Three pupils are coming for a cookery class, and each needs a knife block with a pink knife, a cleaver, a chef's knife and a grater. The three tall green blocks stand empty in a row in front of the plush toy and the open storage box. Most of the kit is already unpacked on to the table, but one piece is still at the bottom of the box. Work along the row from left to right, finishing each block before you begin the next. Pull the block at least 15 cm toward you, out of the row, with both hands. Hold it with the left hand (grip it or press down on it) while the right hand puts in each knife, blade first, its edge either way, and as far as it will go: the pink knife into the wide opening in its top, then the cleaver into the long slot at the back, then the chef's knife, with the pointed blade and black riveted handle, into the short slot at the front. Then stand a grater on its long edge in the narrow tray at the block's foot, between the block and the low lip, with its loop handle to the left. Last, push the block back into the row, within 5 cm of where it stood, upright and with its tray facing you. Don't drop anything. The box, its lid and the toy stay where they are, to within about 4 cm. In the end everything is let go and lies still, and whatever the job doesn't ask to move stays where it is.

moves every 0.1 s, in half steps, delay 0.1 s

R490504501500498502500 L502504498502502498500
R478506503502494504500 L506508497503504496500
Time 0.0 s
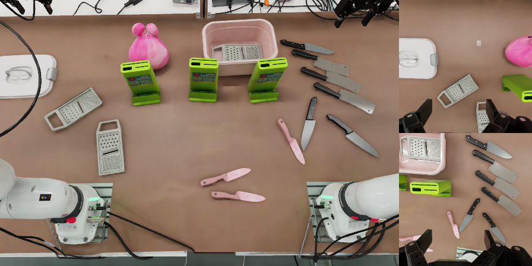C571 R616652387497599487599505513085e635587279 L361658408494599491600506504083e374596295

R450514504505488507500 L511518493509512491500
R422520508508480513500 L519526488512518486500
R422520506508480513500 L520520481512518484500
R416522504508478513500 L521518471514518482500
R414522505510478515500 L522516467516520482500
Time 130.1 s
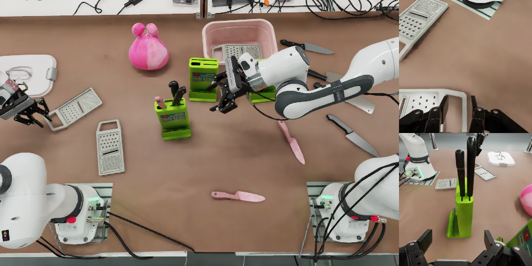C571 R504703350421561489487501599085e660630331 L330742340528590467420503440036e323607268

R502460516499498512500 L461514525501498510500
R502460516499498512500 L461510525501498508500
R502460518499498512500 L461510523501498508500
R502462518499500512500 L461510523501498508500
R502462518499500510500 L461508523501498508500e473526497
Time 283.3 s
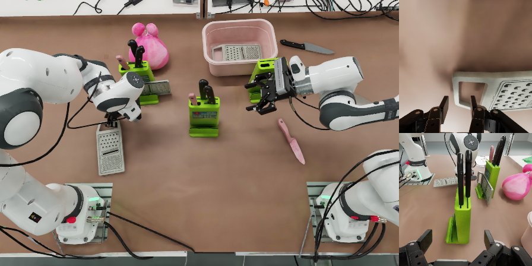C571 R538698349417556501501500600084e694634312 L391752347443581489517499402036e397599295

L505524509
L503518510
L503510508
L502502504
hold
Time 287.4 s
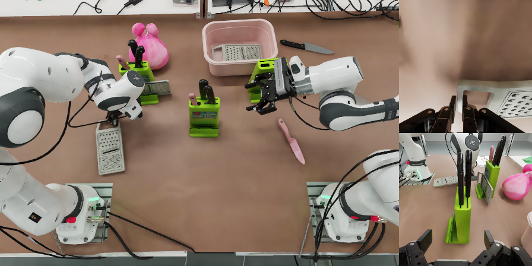C571 R538698349417556501501500600084e694633312 L392748350444583491520503402010e394597291

L535406473513478474490
L544406464516474468490
L555414459520470465490
L565422456524468465490
L575432456528466464490
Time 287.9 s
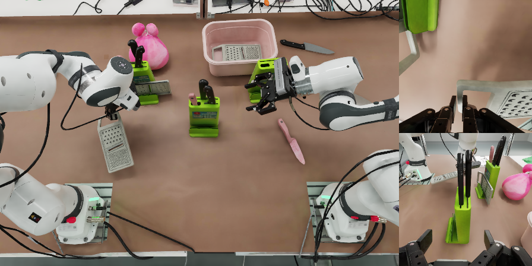C571 R538698349417556501501500600084e694633312 L401731347461592494537510408010e384590275

L583440457530466466490
L590448459532466468490
L592452460532464468490
L569466469523474475490
L569468471523474475490
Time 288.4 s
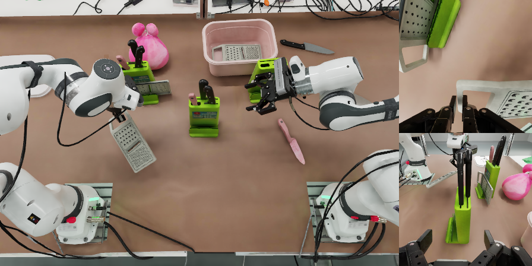C571 R538698349417556501501500600084e694633312 L415723341477597506555519419010e376587260

L575468474525472475490
L562476480520478479490
L570472477523476477490
L578468478527472474490
L590466477533468472490
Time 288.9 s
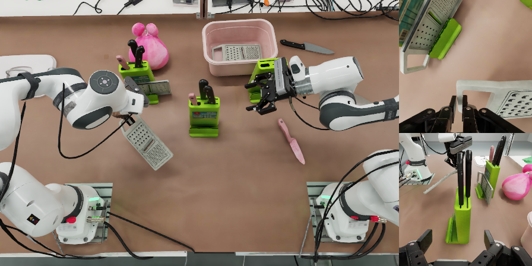C571 R538698349417556501501500600084e694633312 L425719339485597517567523429010e373587252

L596462476534468470490
L594462478537470471490
L589464483539470471490
L581466490539470473490
L579468490539470473490
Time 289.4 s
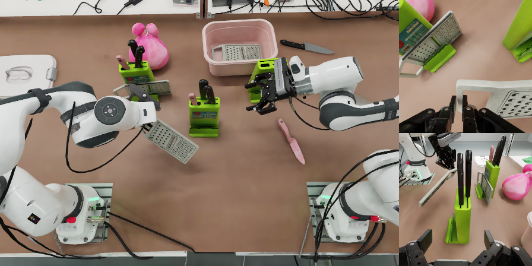C571 R538698349417556501501500600084e694633312 L446713333497592539584523451010e375588243

L576470493539470473490
L576470493539472471490
L572474495539472471490e546516448
L568476498539474471490e552518445
L567484504536474469490
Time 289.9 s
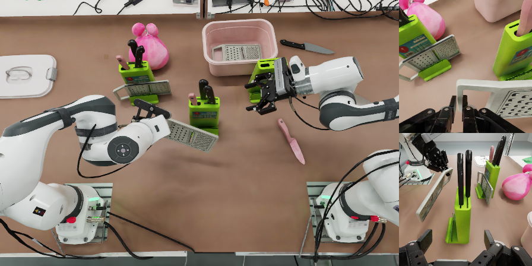C571 R538698349417556501501500600084e694633312 L457711330502582558593520470010e383590235

L572488511536476469490
L572502527536478469490
L569512540536480469490
L561526551531484474490
L551530556526488479490
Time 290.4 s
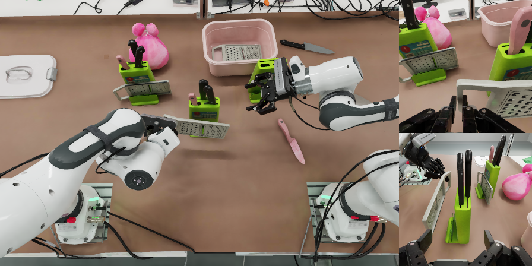C571 R538698349417556501501500600084e694633312 L465717333503567574599508489010e401598225

L547526555522492483490
L543512541518496486490
L544508531514500486490
L547506522510502487490
L547508518509504489490
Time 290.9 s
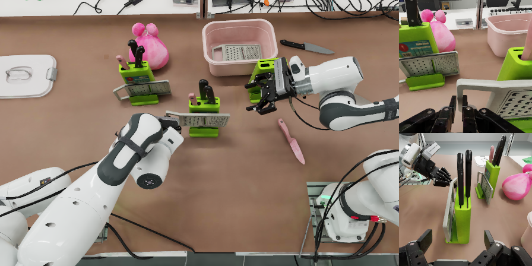C571 R538698349417556501501500600084e694633312 L466722340501560580600505494010e418610218

L546508516507504489490
L546508514505504489490
L548506512505504489490
L548506512503504490490
L548508510501504490490
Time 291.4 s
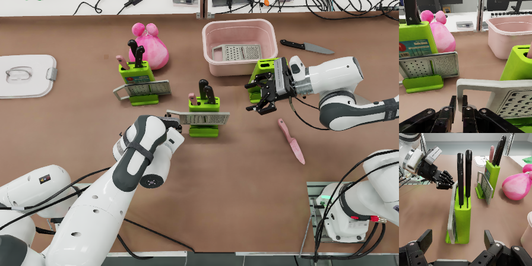C571 R538698349417556501501500600084e694633312 L466725342501558581600505495010e423616216

L547506506501504488490
L547502504501504488490
L547498502501504488490
L546496500501506490490
L546496498499506490490
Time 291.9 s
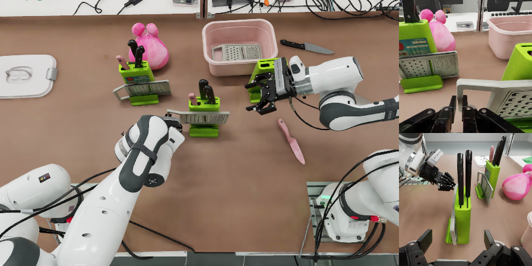C571 R538698349417556501501500600084e694633312 L466726343501558582600505495010e426619215

L546496498499504490490
L538496501501504492490
L526498501499502494490
L512498501
hold
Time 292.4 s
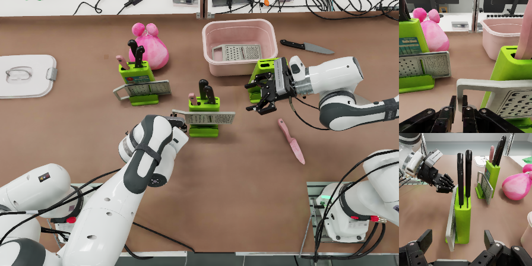C571 R538698349417556501501500600084e694633312 L472726343505558581600501493010e427621215

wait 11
L498502496
L498502496
L498502496
L498502496
L498502496
L498506496
L495512495500500500490
L495516495e510528481
L493518495504500500490
L496520499
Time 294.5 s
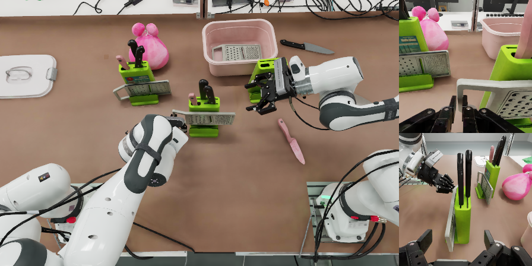C571 R538698349417556501501500600084e694633312 L471727342506559580600499493010e427621214

L497520504508502503490e521552473
L499516508508502503490e523554475
L501516512508500501490
L506516513508500501490
L504518516508500501490
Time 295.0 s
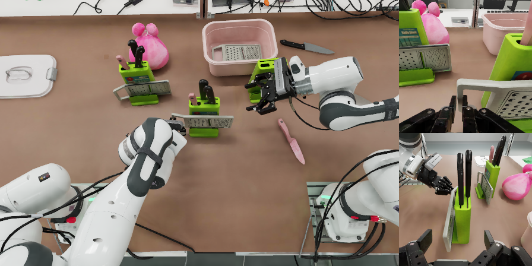C571 R538698349417556501501500600084e694633312 L470730340506560580600500493010e428624213

L506520517508500501490
L506522519508500501490
L509520521508500501490
L508524519508500501490
L508528517506500501490
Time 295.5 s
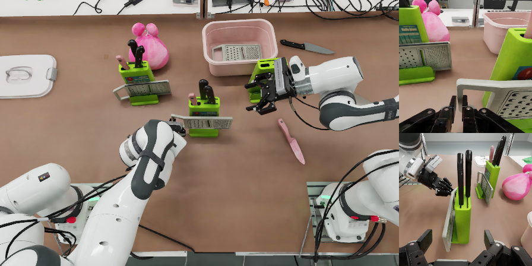C571 R538698349417556501501500600084e694633312 L470732341506559581600500493010e430627212

L508532517506500501490
L500500500500500500490
L500500500
hold
hold
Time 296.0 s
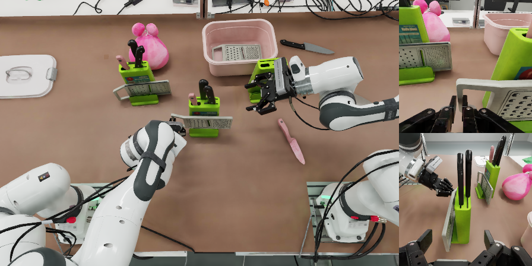C571 R538698349417556501501500600084e694633312 L470732341506558581600499494010e430628211

L498494500
L498490500
L500476498
L498466498
L498466496
L493472495
L491486493
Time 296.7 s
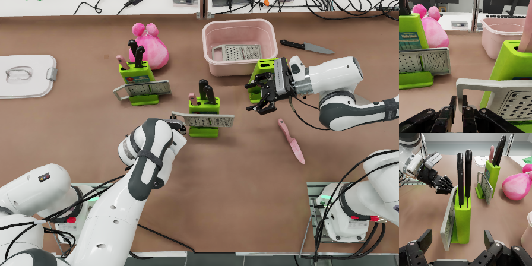C571 R538698349417556501501500600084e694633312 L471727342507558581600498493010e428626211

L491496495
L492500497
L494500499
L494498501
L494498501
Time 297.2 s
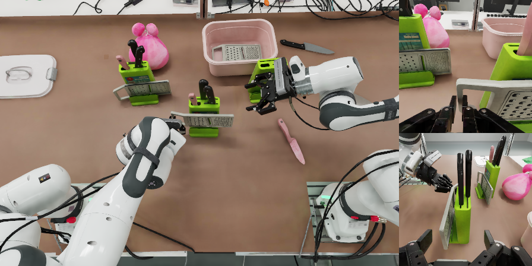C571 R538698349417556501501500600084e694633312 L470727341507559581600498493010e426622212

hold
hold
hold
hold
hold
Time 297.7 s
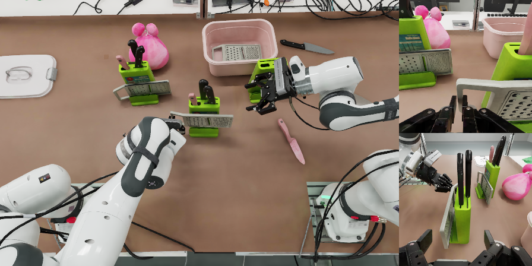C571 R538698349417556501501500600084e694633312 L470727341506559581600500493010e426621213

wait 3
L505502505504498500490
L507506509506496499490
L507508509506496499490
L513512510506496499490
L518516514508494499490
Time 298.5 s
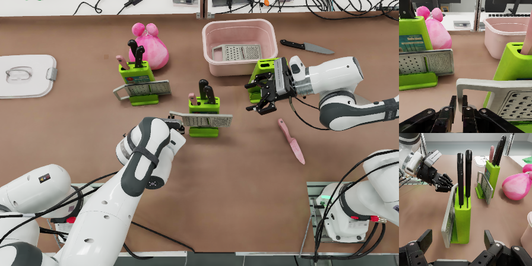C571 R538698349417556501501500600084e694633312 L469727341504558582600502494010e426621213

L520514516508494497490
L520512516505494495490
L518508516505496495490
L516512516503496496490
L516518514503496496490
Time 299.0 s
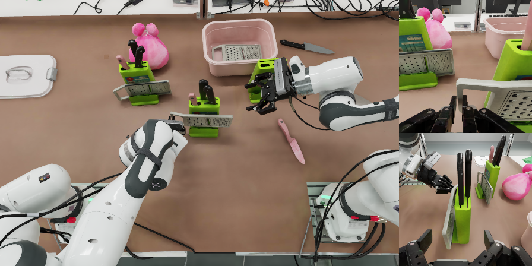C571 R538698349417556501501500600084e694633312 L469728341503557582600503495010e427621214

L516522514503496496490
L516524514505496493490
L516526514505496493490
L516524516505498495490
L516524518507498495490
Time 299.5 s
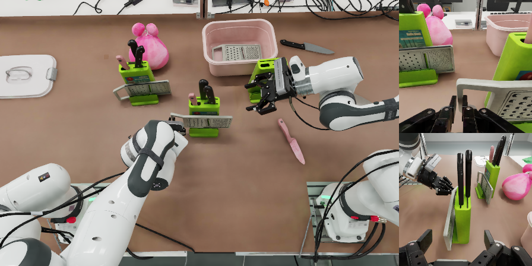C571 R538698349417556501501500600084e694633312 L469731341502558581600502496010e428622214

L517526520507498495490
L517526520507498495490
L514530518507500495490
L514534516508500497490
L500500500500500500490
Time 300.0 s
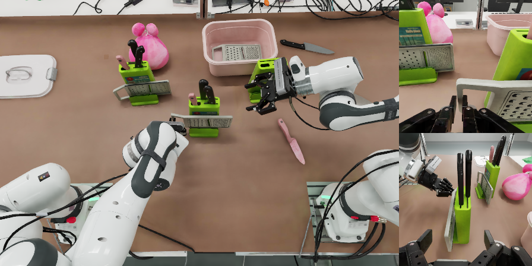C571 R538698349417556501501500600084e694633312 L470732341502557582600501497010e429624214

L500500500
hold
hold
hold
L498504498
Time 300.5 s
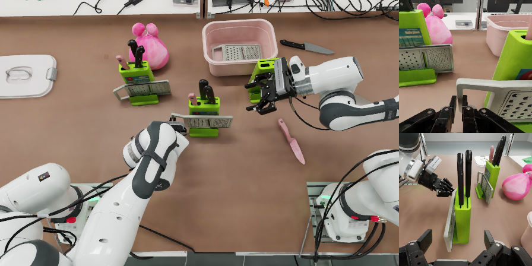C571 R538698349417556501501500600084e694633312 L470732341502557582600502496010e429624214

L498498498
L498492498
L500480500
L500470500
L500470498
L500476496
L497488494
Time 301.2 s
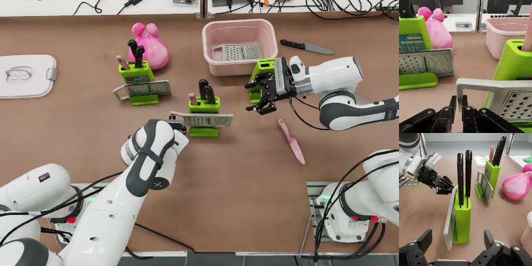C571 R538698349417556501501500600084e694633312 L470727342502557582600502497010e426620215

L500494496
hold
hold
hold
L502498502
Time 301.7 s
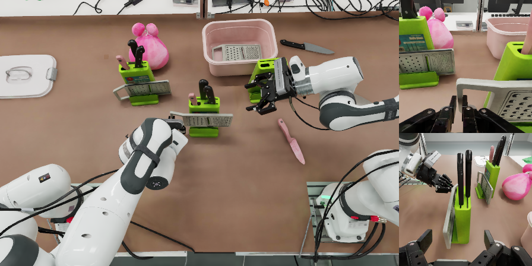C571 R538698349417556501501500600084e694633312 L469727341502558582600501497010e425618215

L502498502
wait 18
L507502505504500500490
L509506509506498497490
L511510511508498497490
L512514515510496497490
L510514513510496499490
L506512513508498499490
L503516512
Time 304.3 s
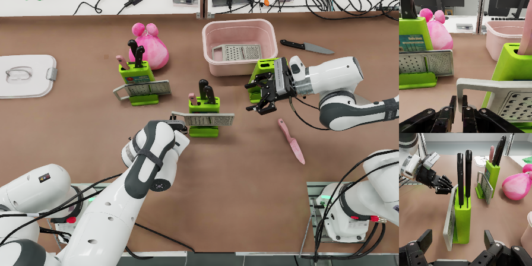C571 R538698349417556501501500600084e694633312 L471727342501555584600500498010e426621214

L501520512
L501524510
L503528508
L503532508
L503532508
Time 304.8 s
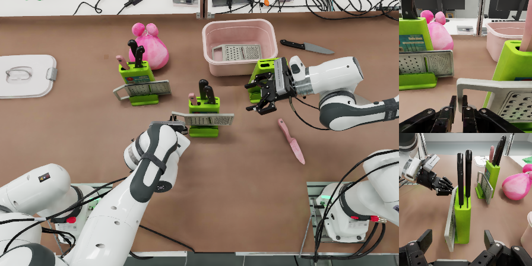C571 R538698349417556501501500600084e694633312 L471730342501553585600501499010e428625212

L503532508
L505532507
L500500500500500500490
L500500500
hold
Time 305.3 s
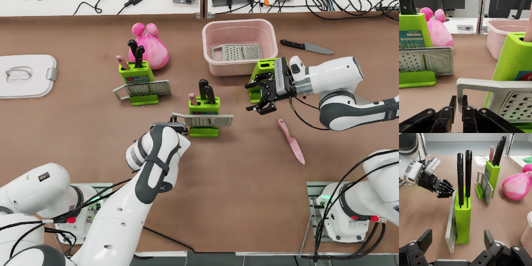C571 R538698349417556501501500600084e694633312 L471731342501553585600501499010e430627211

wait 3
L498492498
L498482498
L498474498
L498470496
L493482493
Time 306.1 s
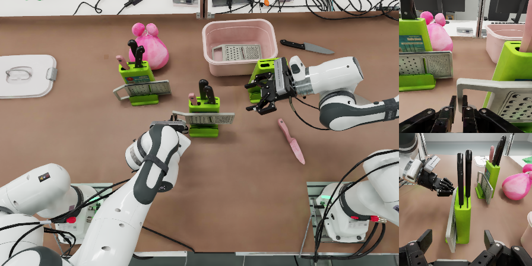C571 R538698349417556501501500600084e694633312 L472727344502550586600499499010e429627211

L491494489494500503490
L486504488492500503490
L484510488490500503490
L484510488490500503490
L482510488490498503490
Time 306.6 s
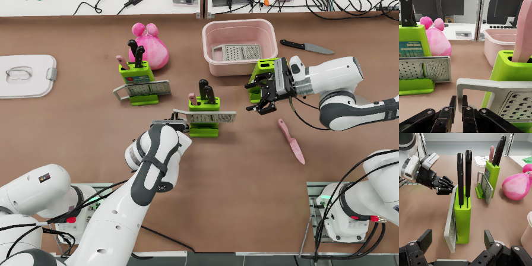C571 R538698349417556501501500600084e694633312 L472726344502550587600499498010e428625211

L486508488492498503490
L491506489492500503490
L497504492
hold
hold
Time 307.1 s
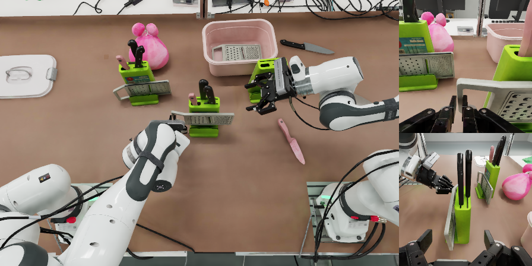C571 R538698349417556501501500600084e694633312 L470727342501555584600501499010e426621213

L502498504
L502498504
L503498506
L503498506
L503498506
L503498506
L503498506
L503498506
L503498506
L503498506
L503498506
L504498503
L504498503
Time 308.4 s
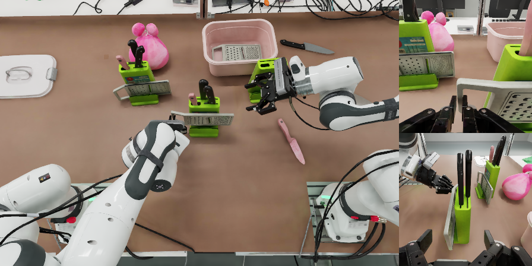C571 R538698349417556501501500600084e694633312 L470727342500554584600501499010e426621214

L506500501
L506500499
L504502500
L502504498
L500504498
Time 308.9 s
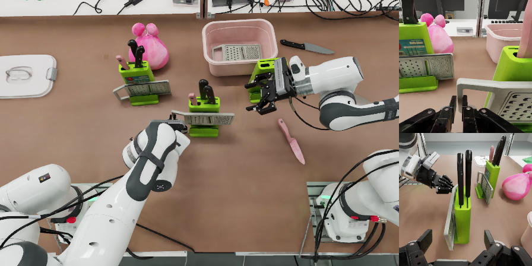C571 R538698349417556501501500600084e694633312 L471726342501553585600502498010e426621213

L500504498
hold
hold
hold
hold
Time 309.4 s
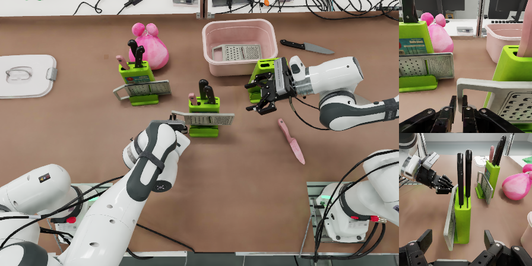C571 R538698349417556501501500600084e694633312 L471727342501553585600501498010e426622213

L500504502
L500508504
L501510506498498498490
L503512508
L505514507
L505516505
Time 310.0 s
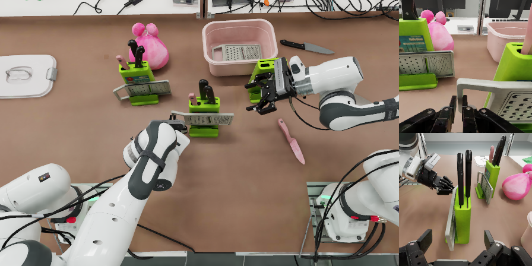C571 R538698349417556501501500600084e694633312 L470729343500555584600501499010e428623214

L504514503
L504514501
L506516501
L506514501
L506514501
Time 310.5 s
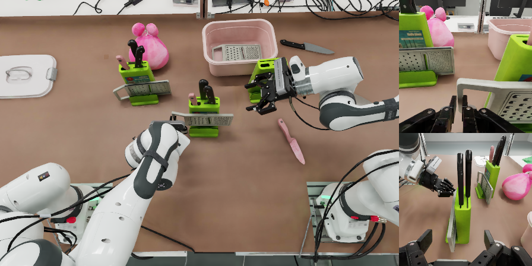C571 R538698349417556501501500600084e694633312 L470732343500555584600501499010e431626214

L506514501
L506514501
L506514501
L508514503
L508512503
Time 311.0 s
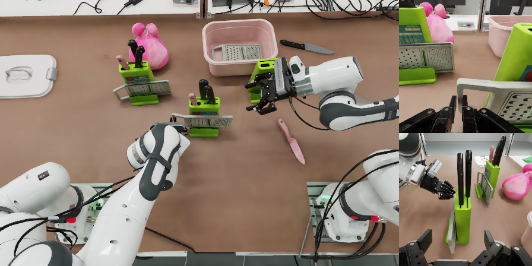C571 R538698349417556501501500600084e694633312 L470736343500555584600501499010e433630213

L508514501
L508514501
L508512501
L510512501
L510512501
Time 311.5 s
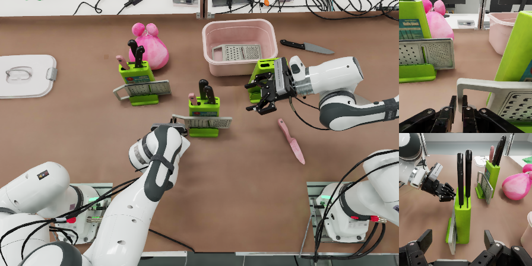C571 R538698349417556501501500600084e694633312 L470739343500555584600502499010e435633213

L510512501
L510512501
L510512501
L510512501
L500500500500500500490
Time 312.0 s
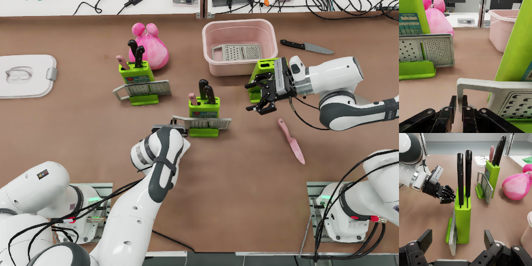C571 R538698349417556501501500600084e694633312 L470742343500554584600501499010e436636212

L500500500
hold
hold
hold
R490506499 L502498498500500500522
R480512500 L502498498500500500522
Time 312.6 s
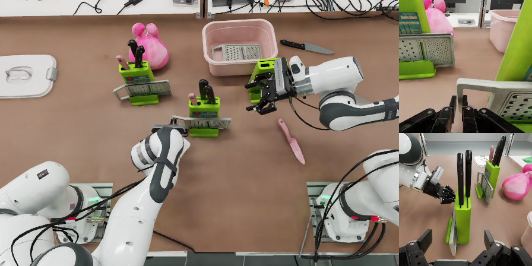C571 R538698349417556501501500600084e693633313 L470742344500554584600501499010e436637212

R454528502 L502498498500500500522
R432544502 L500498498500500500514
R435542508
R423546516 L499496490
R420546520 L498492486
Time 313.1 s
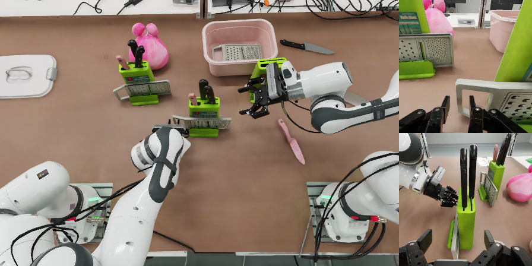C571 R530703347416555499500502600084e682629319 L470742344500554584600501499032e436637212

R434542520 L498492484
R432544519 L496480466
R432546517 L494468450
R432546517502502498491 L490456435
R431548515502502498491 L486452423
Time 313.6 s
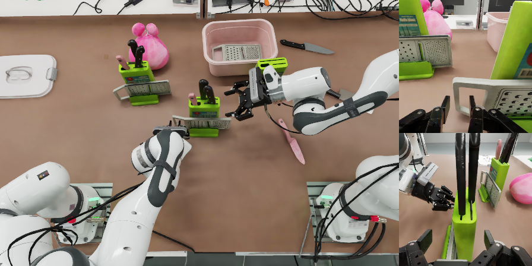C571 R518711348416555500500500600084e662623326 L472739341501552586600501498032e433635209

R443538513500502498491 L481460428492496501500
R455530512 L476474438488494501500
R473522511500502496491 L473488459488494501500
R489516509498504496491 L475498475488494501500e471438528
R497514508498504496491 L478502485490494501500
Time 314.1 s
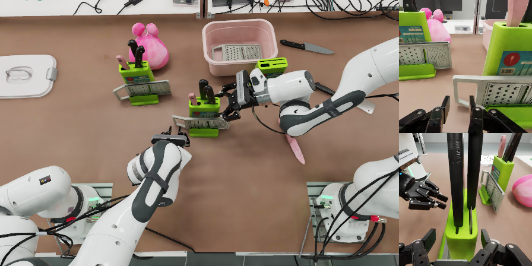C571 R510714349416555500500499600067e649621329 L472734332502552586600501497032e424626206

R499514504 L480500488492494501500
R498514502 L484500488492496501500
R496514500 L484500488492496501500
R496512500 L488502485492496501500
R496506500 L492502485492496499500
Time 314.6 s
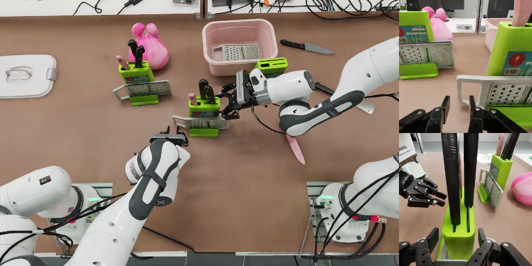C571 R510716349417556501501501600066e648621329 L470733333500552585600502499032e423624208

R496502500 L498502484494498499500
L502502488
R502500500500500500460 L503502494
R502502500500500500460
R502502500500500502460 L502500504
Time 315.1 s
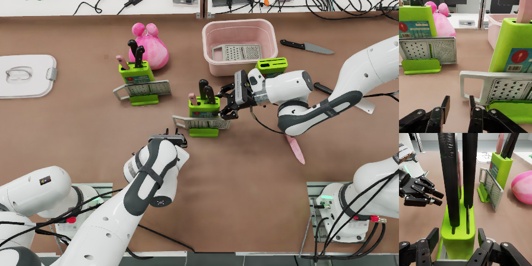C571 R510716350417556501502501600050e646620328 L469734330499556583600501500032e422620210

R502500498500498502460e509508505 L503498506
R502502498500498500460e508508503 L503498506
R502502498500498500460 L503498506
R502502498500498500460 L503498506
L503498506
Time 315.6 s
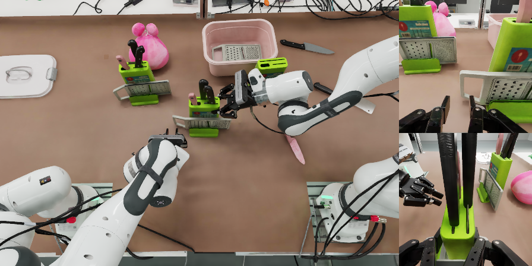C571 R510716350417556501502500600049e646620328 L469734330499556583600501500032e422620210

L503498506
L503498506
L503498506
L503498506
L502498504
R500496502 L504498503
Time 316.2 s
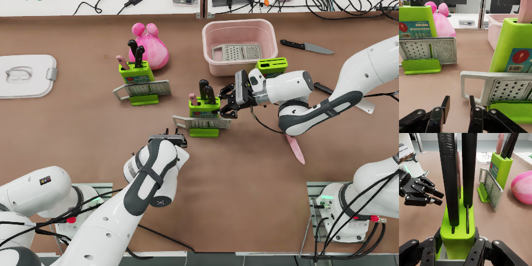C571 R510716350417556501501500600049e647620328 L469734331499555584600502500032e422620210

R498490502 L504500501
R499488508 L506500499
R496486515 L506502497
R495486523 L508502497
R492486531 L506502497
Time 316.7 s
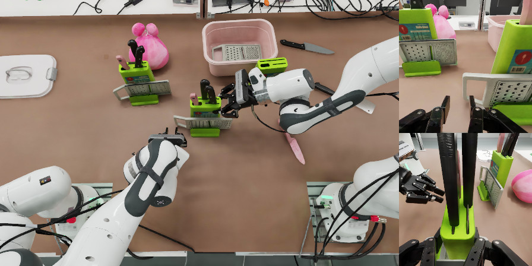C571 R511716350419558500500500600049e650622329 L469734331499554584600502499032e422621209

R489486542499502506490 L504502498
R488486550499502506490
R485486556499502508490
R485486558499502508490e535562526
R483486559499502510490e533566526
